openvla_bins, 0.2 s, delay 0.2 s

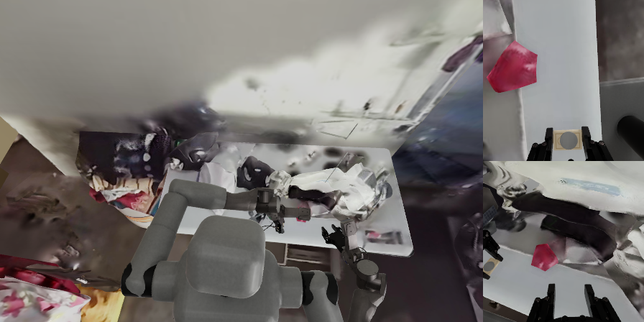R 364 282 1133, -22 -38 90, 97 -20 15, 38. L 184 293 1226, 33 53 78, -12 84 -52, 37. Camera 1227, 2 -53 -85

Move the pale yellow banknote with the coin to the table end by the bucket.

128 128 128 128 128 128 138 108 126 122 128 128 128 107
